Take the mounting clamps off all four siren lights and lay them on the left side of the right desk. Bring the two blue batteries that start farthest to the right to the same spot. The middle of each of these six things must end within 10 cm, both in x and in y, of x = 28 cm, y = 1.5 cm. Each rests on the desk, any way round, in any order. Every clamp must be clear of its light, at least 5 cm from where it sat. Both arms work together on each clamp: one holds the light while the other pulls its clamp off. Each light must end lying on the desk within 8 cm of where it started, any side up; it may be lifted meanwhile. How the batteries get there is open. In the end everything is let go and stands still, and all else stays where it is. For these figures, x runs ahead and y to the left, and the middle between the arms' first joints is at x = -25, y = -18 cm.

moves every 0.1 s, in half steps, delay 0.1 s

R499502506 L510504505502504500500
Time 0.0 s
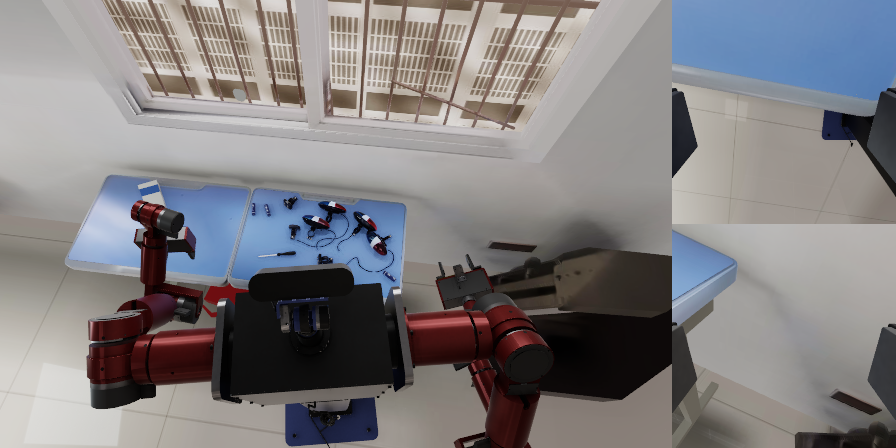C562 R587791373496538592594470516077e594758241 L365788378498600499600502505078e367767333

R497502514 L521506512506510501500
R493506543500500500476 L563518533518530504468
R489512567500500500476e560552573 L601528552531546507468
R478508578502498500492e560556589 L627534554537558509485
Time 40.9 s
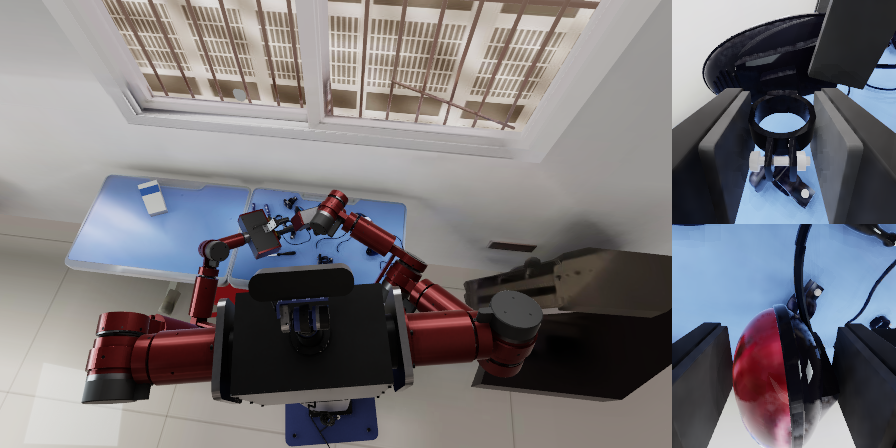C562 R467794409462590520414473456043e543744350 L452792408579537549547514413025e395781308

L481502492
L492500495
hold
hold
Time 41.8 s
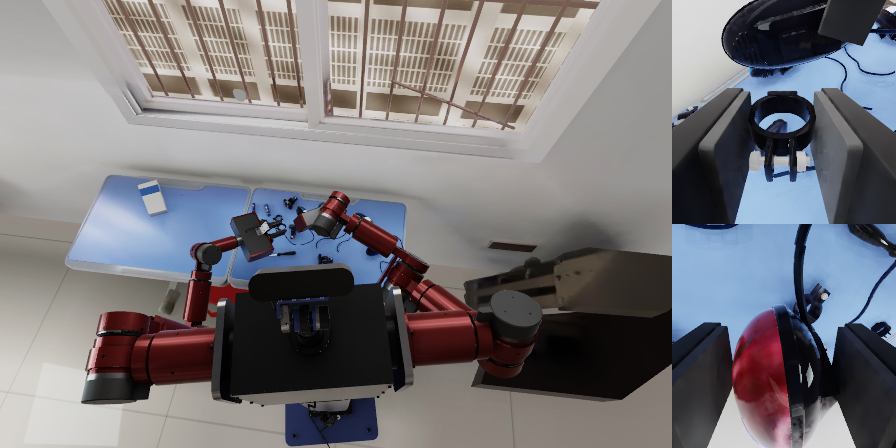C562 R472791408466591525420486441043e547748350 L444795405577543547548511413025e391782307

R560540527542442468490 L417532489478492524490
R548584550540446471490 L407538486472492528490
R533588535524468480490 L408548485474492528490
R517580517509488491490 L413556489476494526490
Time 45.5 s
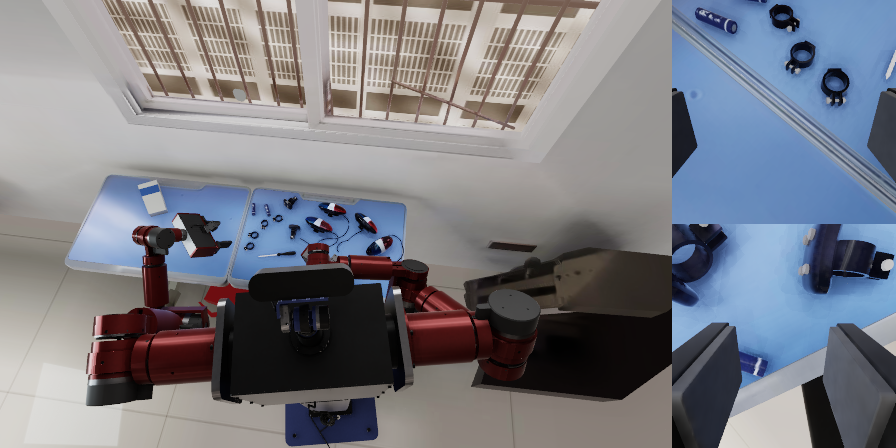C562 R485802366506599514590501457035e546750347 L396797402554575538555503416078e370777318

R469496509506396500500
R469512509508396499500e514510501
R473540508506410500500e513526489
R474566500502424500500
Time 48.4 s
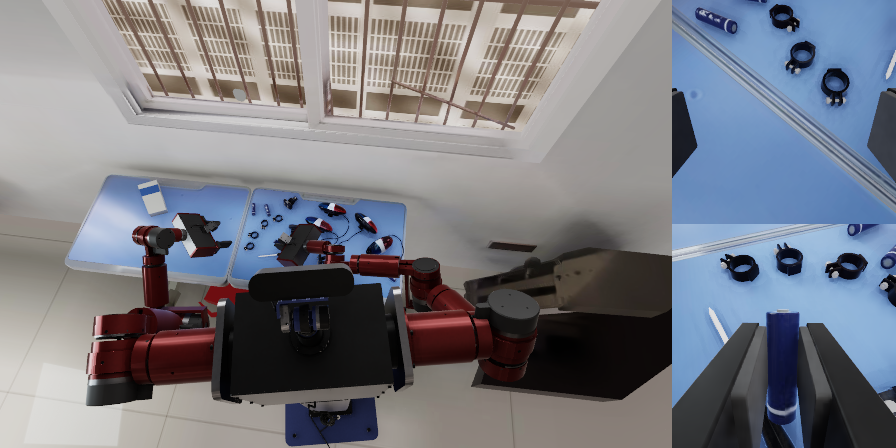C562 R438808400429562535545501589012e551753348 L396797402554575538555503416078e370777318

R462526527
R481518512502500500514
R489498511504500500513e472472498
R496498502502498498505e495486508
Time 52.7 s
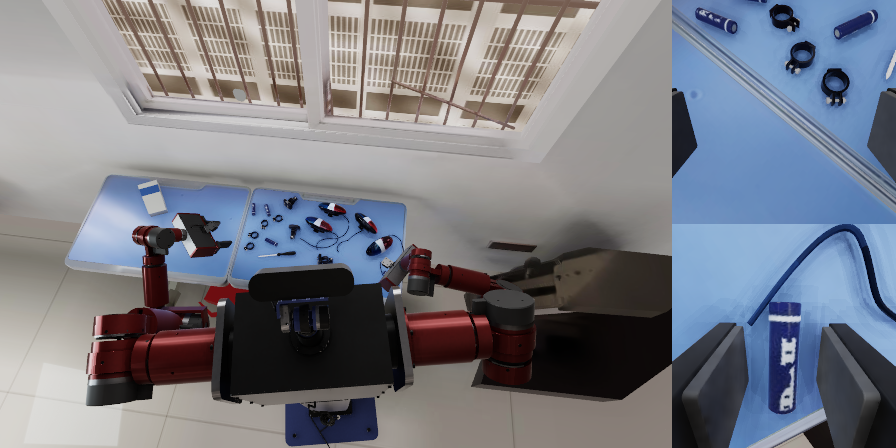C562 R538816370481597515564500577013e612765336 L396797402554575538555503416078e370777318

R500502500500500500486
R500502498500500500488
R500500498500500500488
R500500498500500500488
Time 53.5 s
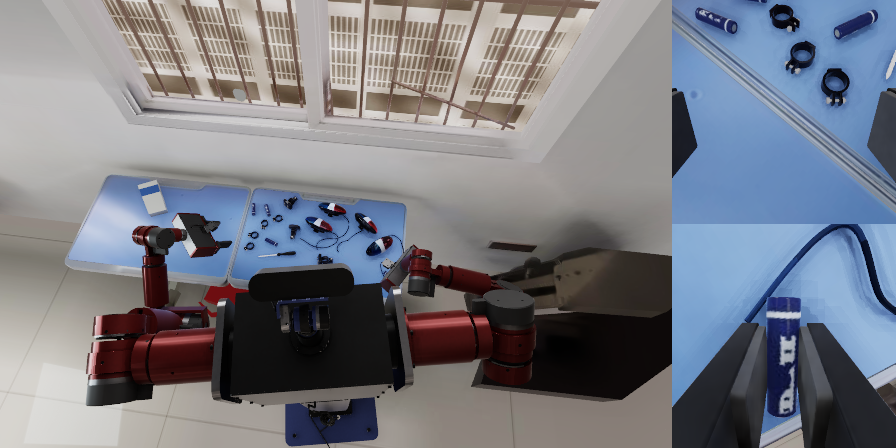C562 R539813369482597515564500577013e609765339 L396797402554575538555503416078e370777318

R456454530
R410464558
R370476583
R353478586
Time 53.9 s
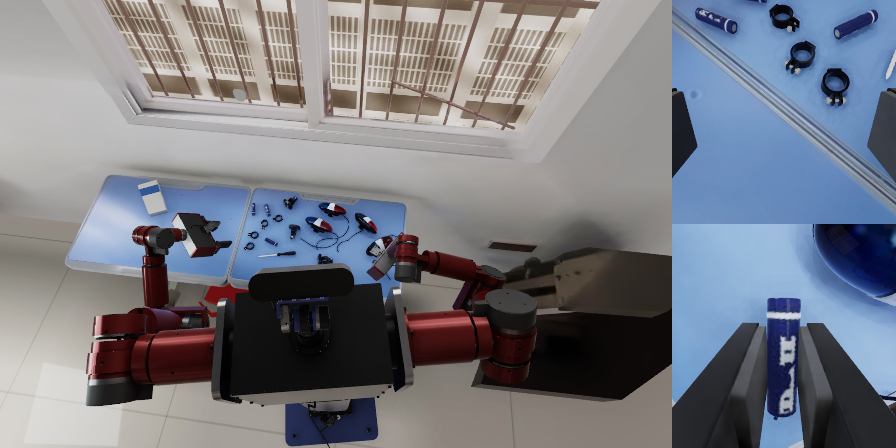C562 R521807381482597515564500577013e594760349 L396797402554575538555503416078e370777318

R348478585
R354480578502498502490
R359482572504496504490
R371486561511494511490
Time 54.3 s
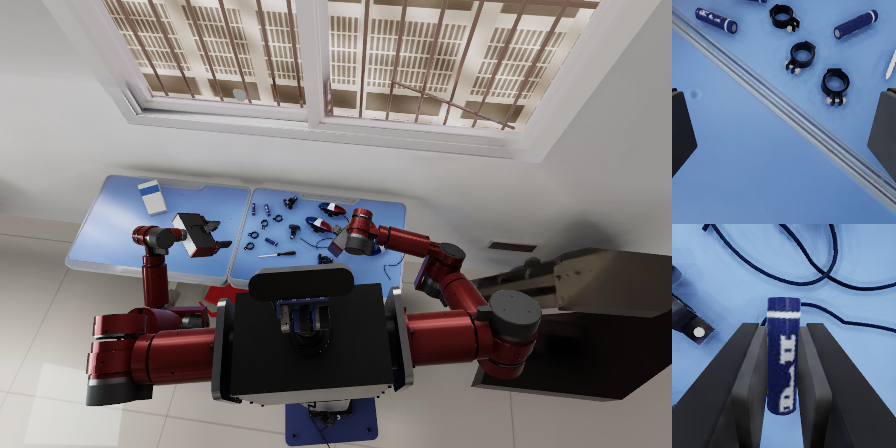C562 R490804399479597516563501578012e566749358 L396797402554575538555503416078e370777318

R376488552516494519490
R389494543516494523490
R398496534518494527490
R406500528520492526490
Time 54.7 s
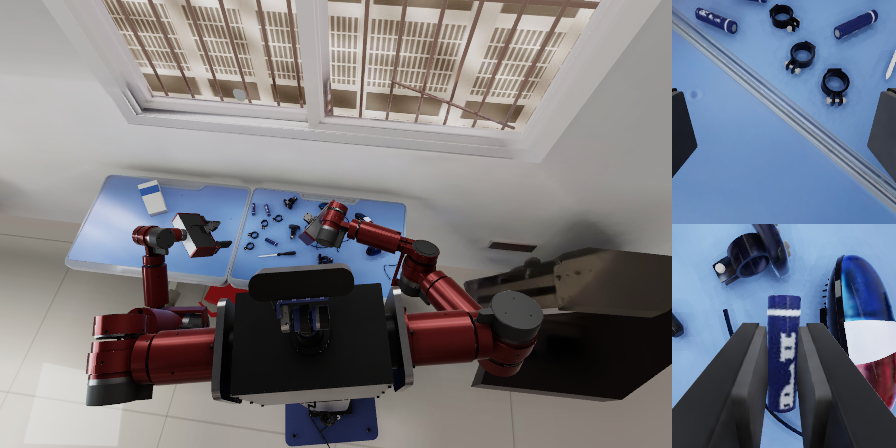C562 R464802410461588527559502580012e550743355 L396797402554575538555503416078e370777318

R413504517518492525490
R421508511518492527490
R428510502518492527490
R441522495516494523490
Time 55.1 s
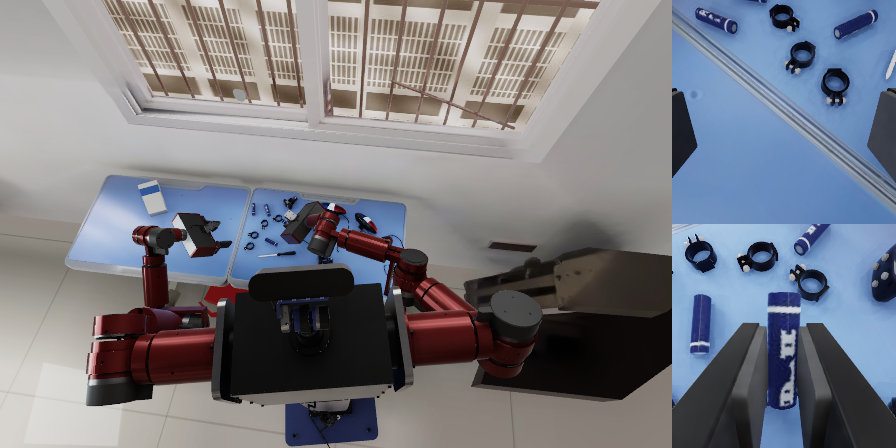C562 R446803413442573536554502584012e543744349 L396797402554575538555503416078e370777318

R451532488516494521490
R467544487511494515490
R485554487507496507490
R498530502508498501514
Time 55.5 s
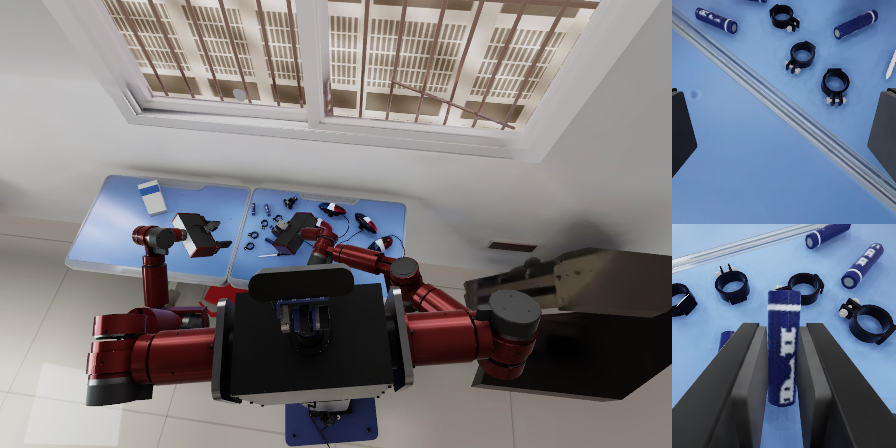C562 R438812410431561540551502586012e539746345 L396797402554575538555503416078e370777318

R500510504504498498513
R500500502502498498505
hold
hold
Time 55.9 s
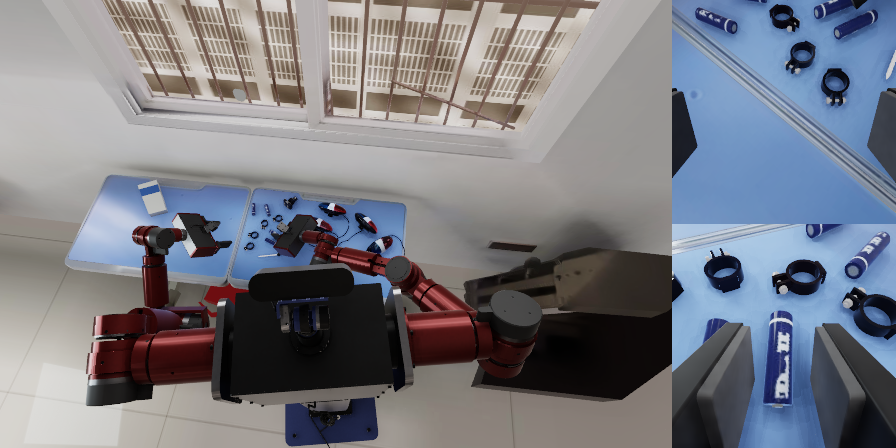C562 R438813411431561540551500586025e537744345 L396797402554575538555503416078e370777318

hold
hold
hold
hold
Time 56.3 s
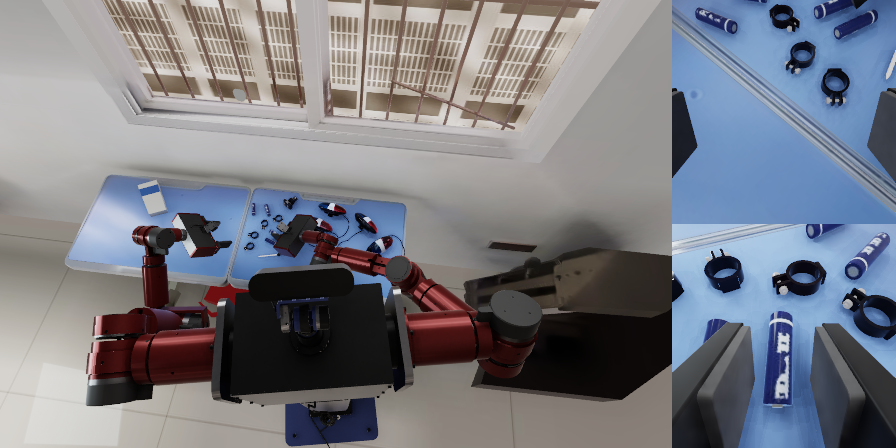C562 R438813411431561540551500586025e537744345 L396797402554575538555503416078e370777318

hold
R504482498
R508464495
R520440502e578518544
R531424511e576504550
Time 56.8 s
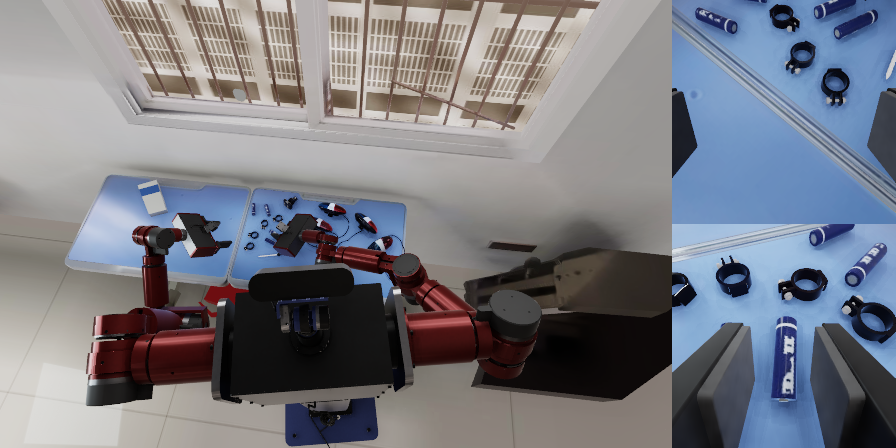C562 R440806410432562540550499587025e546746350 L396797402554575538555503416078e370777318

R553428532500502502540
R568432547500504502540
R581460558502508500535
R587490559504510500515
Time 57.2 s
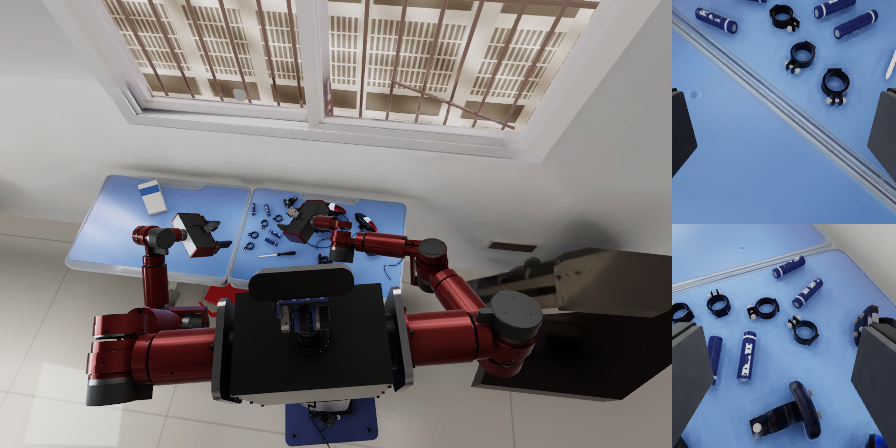C562 R451794417432561541552500586068e560745358 L396797402554575538555503416078e370777318

R570514546504508500500e546526496
R551528534502508500500e525530486
R523520514
R508508503
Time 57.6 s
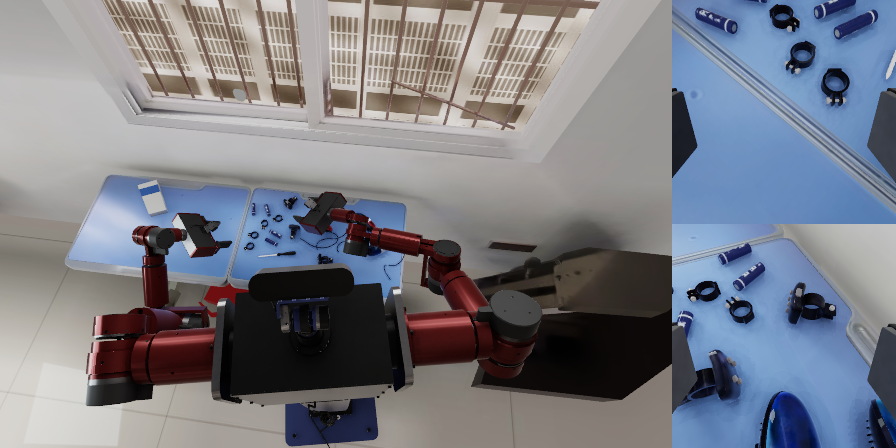C562 R464796426435560547557497582077e569749359 L396797402554575538555503416078e370777318

hold
hold
hold
hold
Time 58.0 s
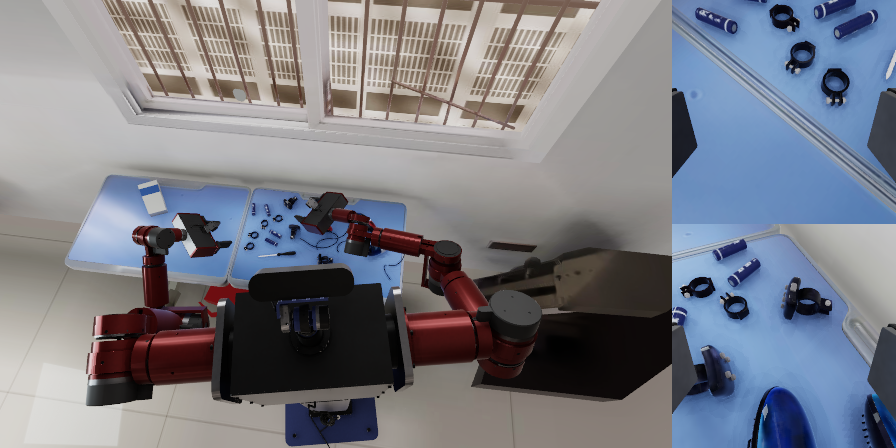C562 R464797426435560547557497582077e569749359 L396797402554575538555503416078e370777318

hold
hold
hold
hold
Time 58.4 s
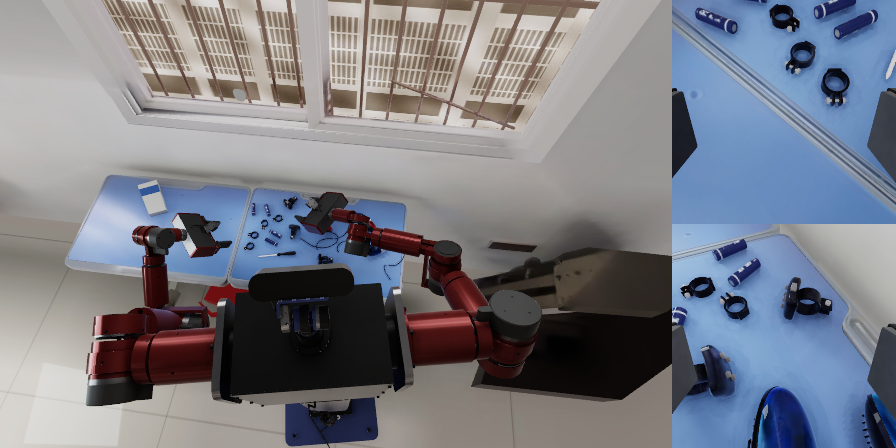C562 R464797426435560547557497582077e569749359 L396797402554575538555503416078e370777318

hold
hold
hold
hold
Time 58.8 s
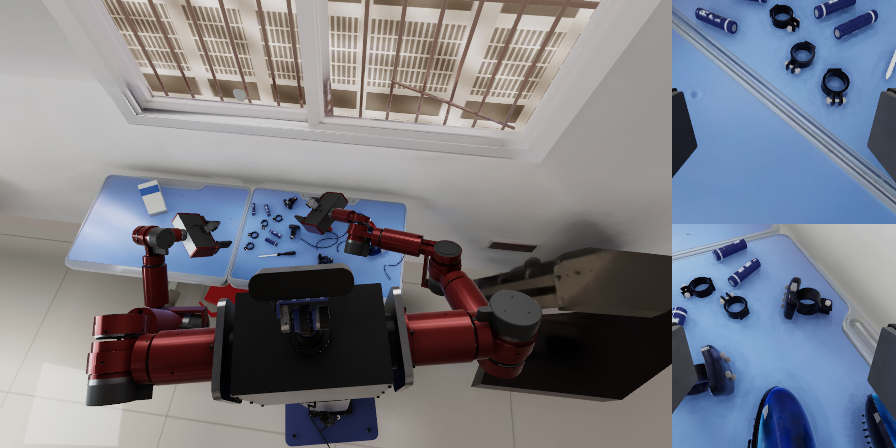C562 R464797426435560547557497582077e569749359 L396797402554575538555503416078e370777318

hold
hold
hold
hold
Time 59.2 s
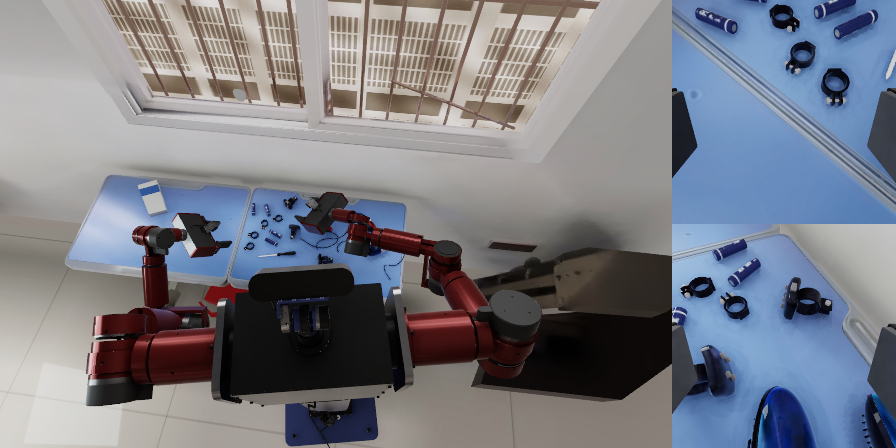C562 R464797426435560547557497582077e569749359 L396797402554575538555503416078e370777318

done
